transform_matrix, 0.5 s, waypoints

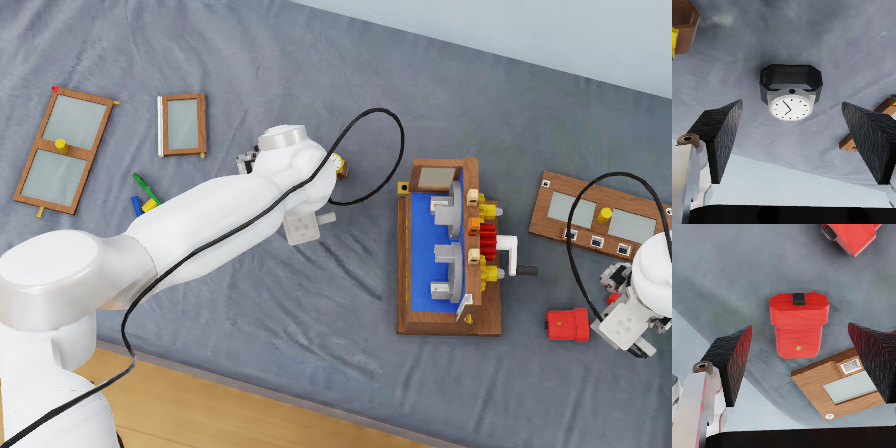R 525 -243 59, 17 -8 -98, 49 87 1, 63. L 609 305 52, 42 27 -86, -54 84 0, 64. Camera 85 59 1417, 31 9 -95, 27 -96 0
right matrix: -0.858 0.486 0.166 0.525 0.480 0.874 -0.077 -0.243 -0.182 0.013 -0.983 0.059; gripper: 0.063
left matrix: -0.729 -0.537 0.425 0.609 -0.464 0.844 0.270 0.305 -0.503 0.000 -0.864 0.052; gripper: 0.064

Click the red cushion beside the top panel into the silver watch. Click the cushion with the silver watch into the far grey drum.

right matrix: -0.859 0.487 0.159 0.531 0.480 0.873 -0.083 -0.245 -0.180 0.005 -0.984 0.021; gripper: 0.064
left matrix: -0.727 -0.550 0.411 0.625 -0.474 0.835 0.277 0.315 -0.496 0.007 -0.868 0.020
